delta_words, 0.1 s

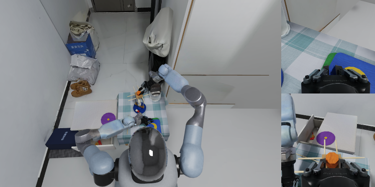R -33 1052 675, -68 70 -22, -30 0 95, 32. L 90 1309 534, 69 65 31, 47 -9 -88, 18. Camera 1327, -1 84 54, 100 2 0

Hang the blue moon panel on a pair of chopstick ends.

R right 0 close 32 L down 2 near 16 tipaway 0 close 1
